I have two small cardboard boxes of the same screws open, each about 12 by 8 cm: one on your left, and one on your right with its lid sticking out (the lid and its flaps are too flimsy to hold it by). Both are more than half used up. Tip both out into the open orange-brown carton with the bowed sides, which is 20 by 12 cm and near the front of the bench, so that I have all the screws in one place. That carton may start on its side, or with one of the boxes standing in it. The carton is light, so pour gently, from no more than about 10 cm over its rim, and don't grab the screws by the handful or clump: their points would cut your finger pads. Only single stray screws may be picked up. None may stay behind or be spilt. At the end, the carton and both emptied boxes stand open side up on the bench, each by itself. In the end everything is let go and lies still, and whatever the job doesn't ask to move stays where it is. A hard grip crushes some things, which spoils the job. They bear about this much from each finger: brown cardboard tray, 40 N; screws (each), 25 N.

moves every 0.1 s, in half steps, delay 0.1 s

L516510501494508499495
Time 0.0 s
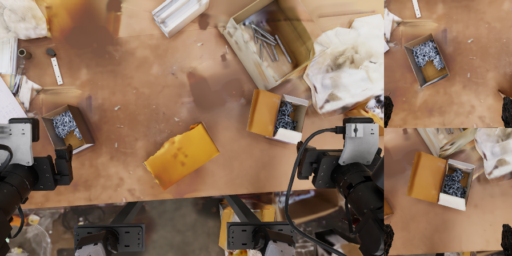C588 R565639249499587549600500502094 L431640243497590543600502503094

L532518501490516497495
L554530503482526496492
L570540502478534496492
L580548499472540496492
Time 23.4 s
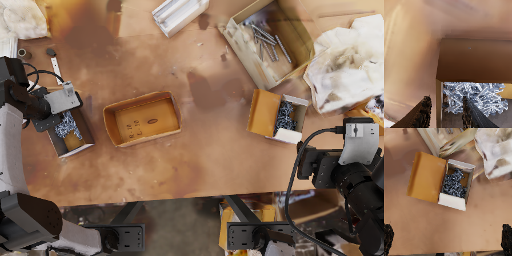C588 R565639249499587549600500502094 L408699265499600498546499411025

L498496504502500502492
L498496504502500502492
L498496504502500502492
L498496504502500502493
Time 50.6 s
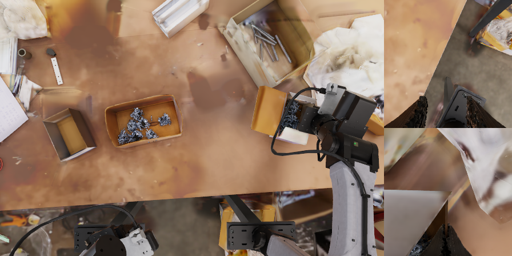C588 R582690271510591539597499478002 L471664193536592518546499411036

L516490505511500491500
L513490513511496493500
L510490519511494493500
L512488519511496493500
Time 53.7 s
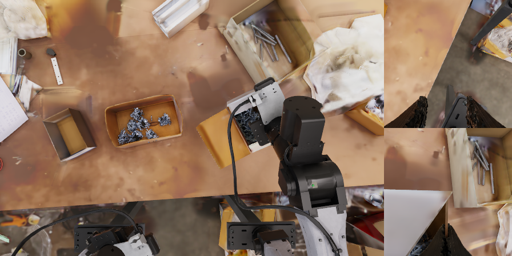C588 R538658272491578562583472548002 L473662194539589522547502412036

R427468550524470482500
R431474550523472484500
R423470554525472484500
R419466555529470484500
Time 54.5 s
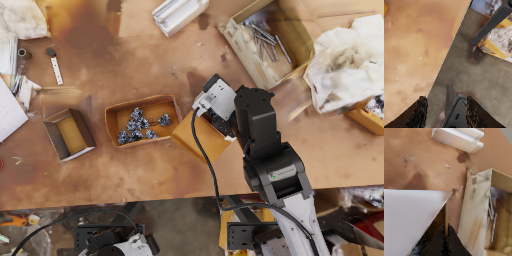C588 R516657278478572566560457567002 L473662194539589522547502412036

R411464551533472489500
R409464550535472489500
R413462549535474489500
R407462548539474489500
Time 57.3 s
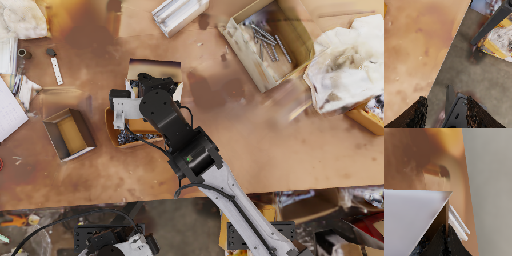C588 R471658286452550573511421561002 L473662194539589522547502412036

R495476510508502505500
R498486504
R498494502
hold
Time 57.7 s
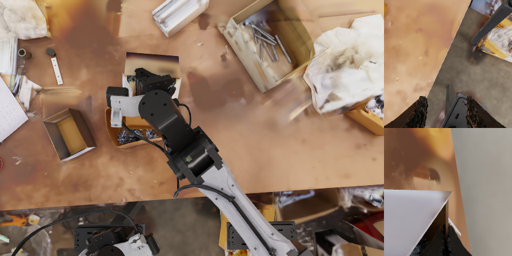C588 R471655288452545575513419557002 L473662194539589522547502412036

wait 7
R502504498
R500504498
R486490499512492497500
R470476499526486496500
R456464494541480495500
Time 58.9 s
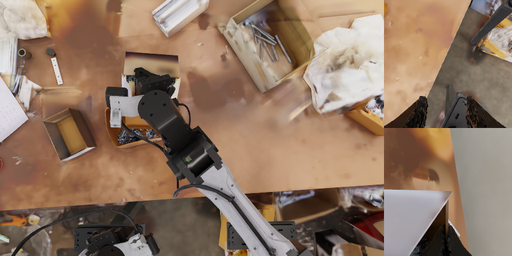C588 R469654288451544575510417555002 L473662194539589522547502412036

R449460492551478494500
R455466482557480495500
R466470475559482495500
R481468468560486497500
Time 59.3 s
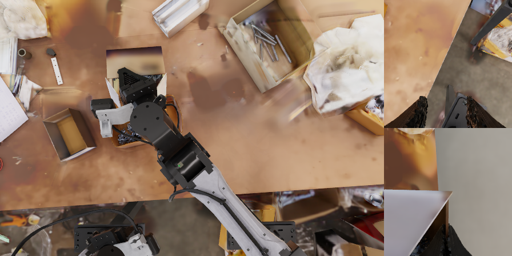C588 R461651286442529577502407536002 L473662194539589522547502412036

R491452465566490504500
R501438462567494512500
R508424459569496520500
R514420459566498522500
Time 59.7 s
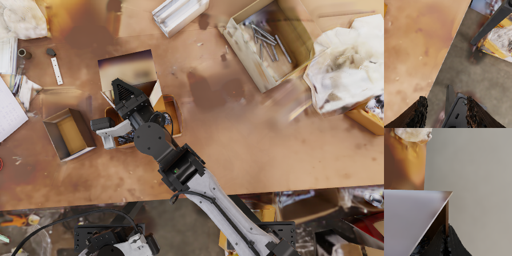C588 R458655281437513577497401514002 L473662194539589522547502412036

R518420459562500523500
R519428462556502523500
R517444463548502520500
R517460463541502516500
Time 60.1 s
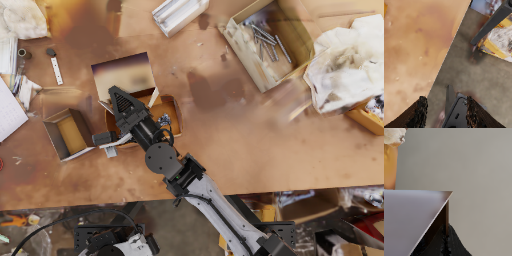C588 R457648277436490576504401491002 L473662194539589522547502412036

R517480465535502513500
R515492463531500509500
R513500463529500509500
R507504464528498506500
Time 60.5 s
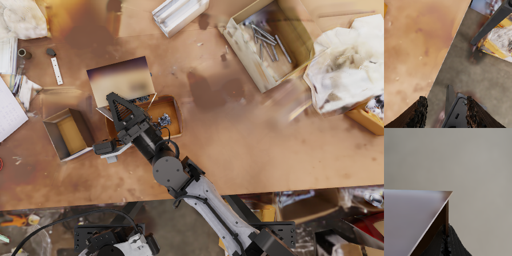C588 R458644273437475573510403476002 L473662194539589522547502412036

R501508466526494506500
R498518472522494502500
R496528476518492500500
R496534478516492495500
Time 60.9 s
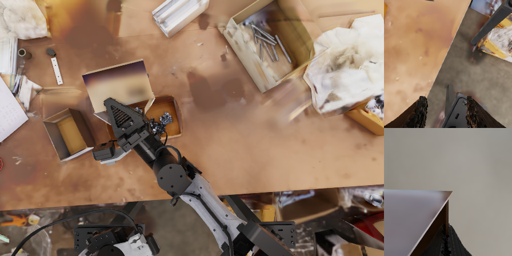C588 R457641271439463570516408464002 L473662194539589522547502412036

R496534478515492493500
R500532476517494491500
R506532476517494491500
R506530478517496489500
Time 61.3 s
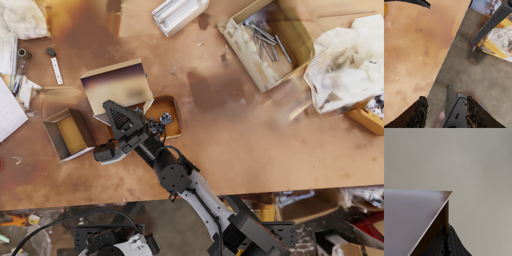C588 R456642270438457566516411457002 L473662194539589522547502412036

R506528480517496489500
R504514482517496493500
R501500484518496498500
R505494484516496501500
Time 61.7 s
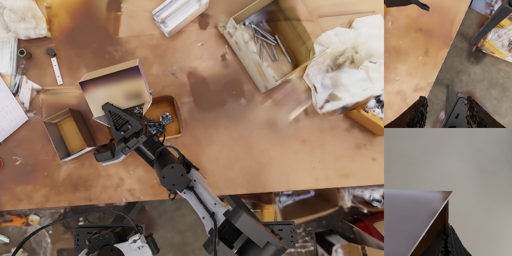C588 R455644269436457563512413453002 L473662194539589522547502412036

R507496487512496501500
R505512490506498499500
R503522492
R502526498497498494500
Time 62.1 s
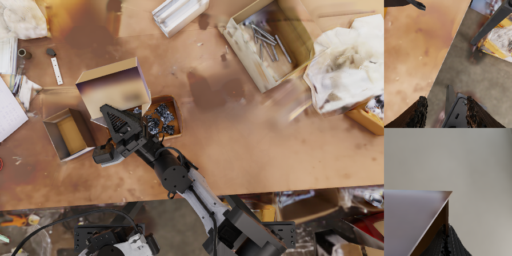C588 R455640268437452561514416448002 L473662194539589522547502412036

R502528504489498491500
R499526506485498491500
R497524506483498490500
R497526506483496490500
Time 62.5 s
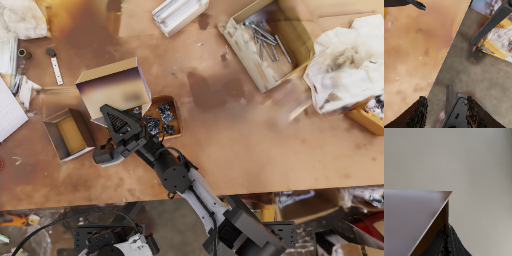C588 R455640268437452561515416448002 L473662194539589522547502412036

R497526506483496488500
R497526506483498488500
R495526506485496489500
R495528506483498488500
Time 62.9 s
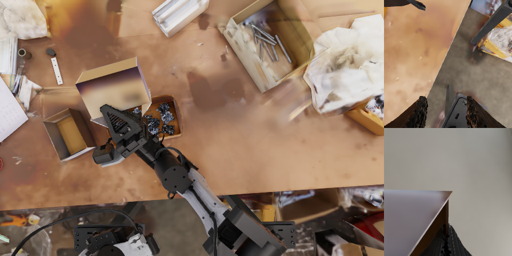C588 R455639268437452561516416449002 L473662194539589522547502412036

R495530508485498487500
R493538507485498487500
R491544509487498485500
R491542509489500487500
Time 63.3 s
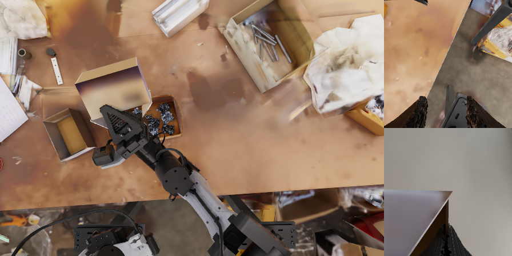C588 R456639268436455562515413452002 L473662194539589522547502412036

R493528507493500491500
R498514504
R500506502
hold
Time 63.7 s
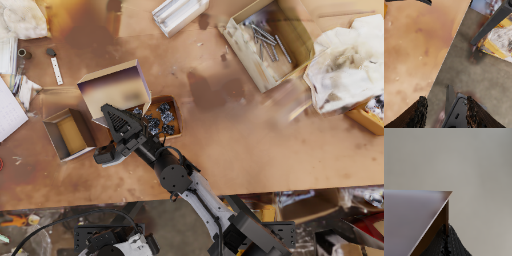C588 R455643269434460563511411455002 L473662194539589522547502412036

hold
hold
R507512509486504499500
R513526517472506498500
R518534526458510496500
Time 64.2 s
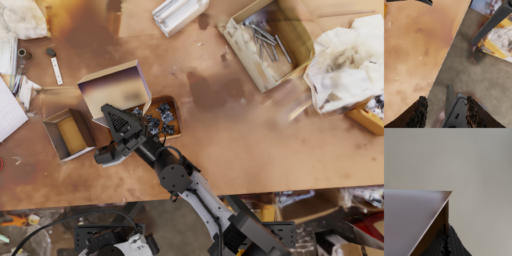C588 R455646269433464565510409460002 L473662194539589522547502412036

R527528532450514498500
R534522543446516499500
R538524549442518499500
R539526562438520499500
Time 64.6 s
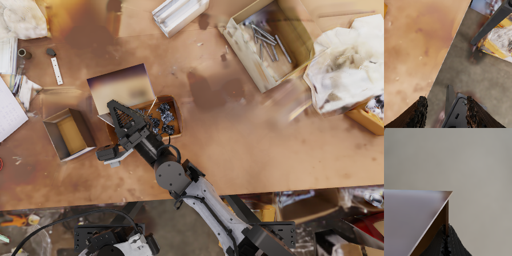C588 R459649272436482574507402482002 L473662194539589522547502412036

R536518567438520499500
R538502566442520503500
R543492562443522505500
R549492554445524507500
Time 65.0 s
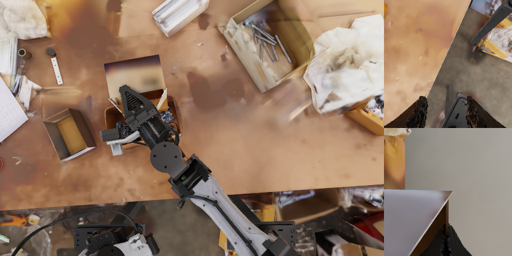C588 R464653281442506581506401511002 L473662194539589522547502412036

R552492549445524507500
R561494539447526509500
R567492534447526511500
R574490525451528514500
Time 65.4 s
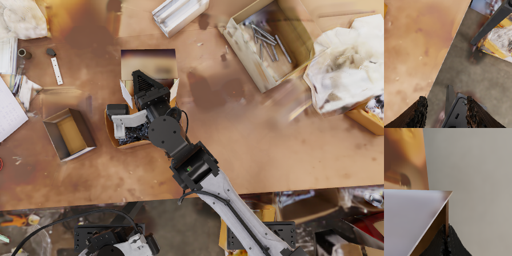C588 R472654288452526583511407536002 L473662194539589522547502412036

R579486519452530516500
R584486507454530516500
R588482502456532518500
R593482492458532520500
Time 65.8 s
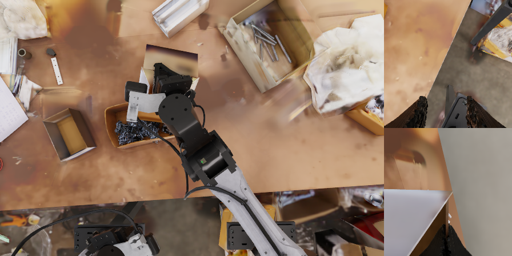C588 R485654291464544582524419554002 L473662194539589522547502412036

R594482486462534523500
R566480484472524518500
R562482479476524518500
R566480480476524518500
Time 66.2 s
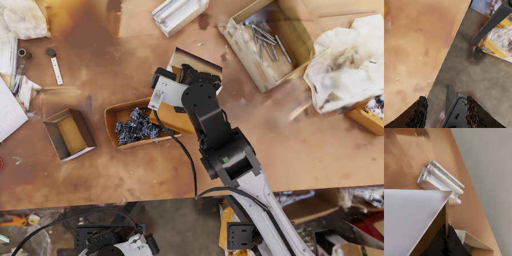C588 R498655290473555579539431561002 L473662194539589522547502412036

R562478481481522516500
R570474480482526519500
R572474476484526519500
R562476477486524517500
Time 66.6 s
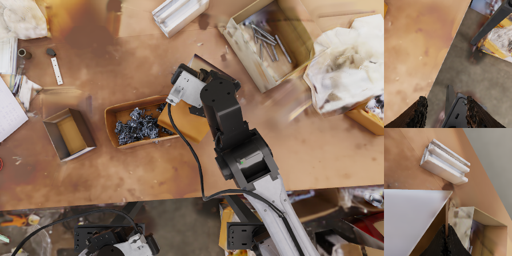C588 R509655287479562575552442562002 L473662194539589522547502412036

R571482474484526519500
R573492468482528519500
R567498470483526517500
R571504464483528517500
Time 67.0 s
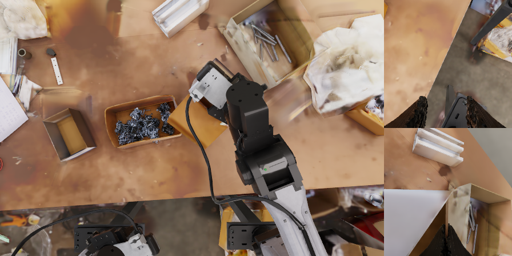C588 R520652285486565574566450557002 L473662194539589522547502412036

R572512460481530516500
R565518464481526514500
R570518462481528514500
R572520460481530516500
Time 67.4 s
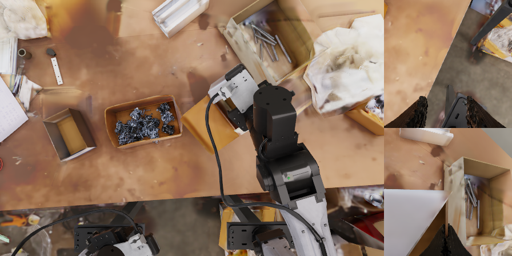C588 R531653281492570571577459549002 L473662194539589522547502412036

R561520463483526515500
R563522463483530515500
R565526464483532517500
R557524467485528515500
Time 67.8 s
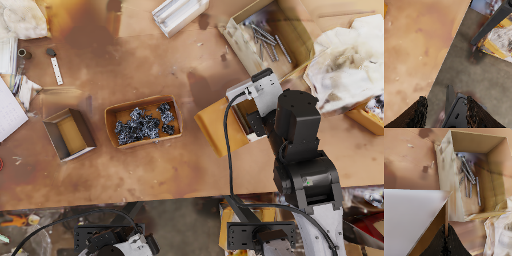C588 R542656277498574567587468538002 L473662194539589522547502412036

R561530469485530515500
R561534471484530517500
R550532476487526515500
R554540479485528515500
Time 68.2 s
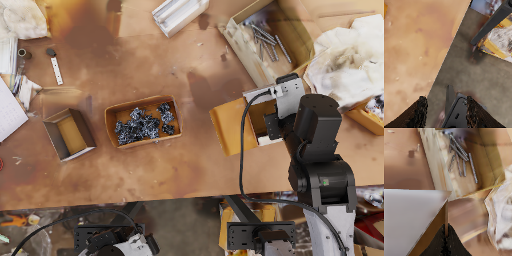C588 R554660274504579562594477524002 L473662194539589522547502412036

R552546480486530517500
R548544482487526515500
R550552484487528515500
R549554490487530515500
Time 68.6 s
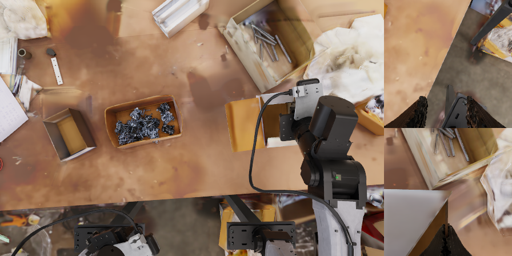C588 R562666272508582556598484510002 L473662194539589522547502412036

R545556492487528515500
R549566494487528515500
R549574494487528515500
R549576494489526515500
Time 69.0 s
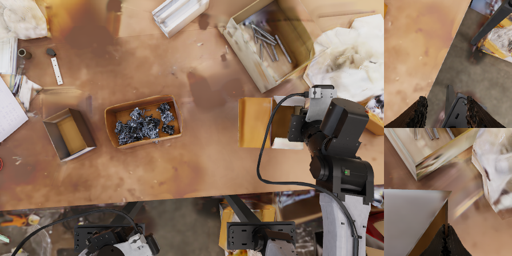C588 R570674269511586549599491495002 L473662194539589522547502412036

R545574494491524513500
R536568497493520511500
R530562499495516510500
R526554500495514510500
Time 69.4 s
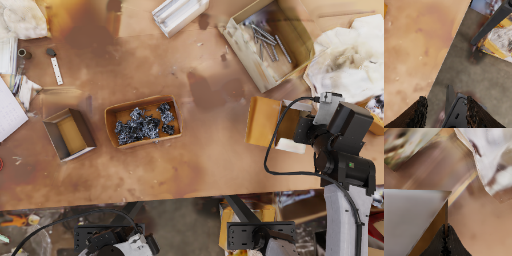C588 R577684266512590543598495482002 L473662194539589522547502412036

R518538504497510508500
R509534507497504506500
R501536508
R499540506
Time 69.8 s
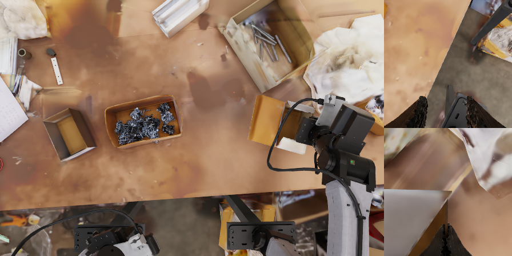C588 R579688265512590542598498478002 L473662194539589522547502412036

R502540504
R502536504
R503532506498500502500
R501534506
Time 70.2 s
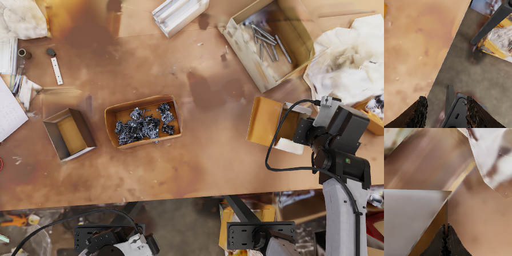C588 R579691265511590541598498478002 L473662194539589522547502412036

R501530506
R502526504
R502520504
R502518504
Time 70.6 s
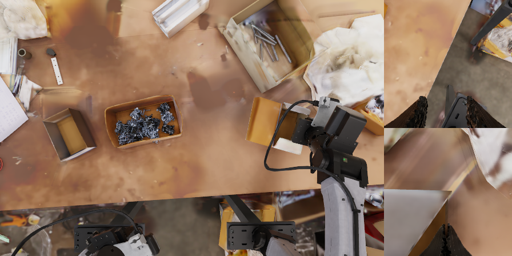C588 R579693265511590542598498478002 L473662194539589522547502412036

R502518504
R502518502
R500516502
R500508500
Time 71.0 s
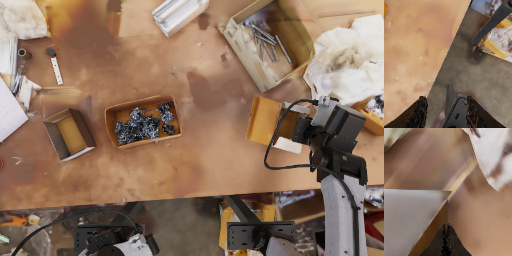C588 R580695265511591541598498478002 L473662194539589522547502412036

hold
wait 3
R500508502
R502516504
R502522504
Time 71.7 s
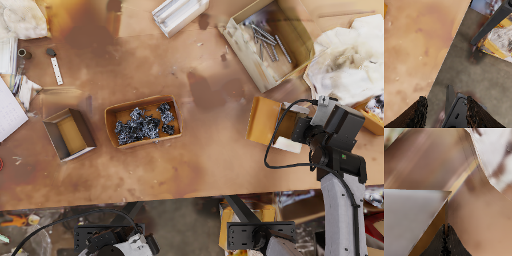C588 R580696266511591541598499478002 L473662194539589522547502412036

R500524502
R500516500
R500510500
R500504502502500498526
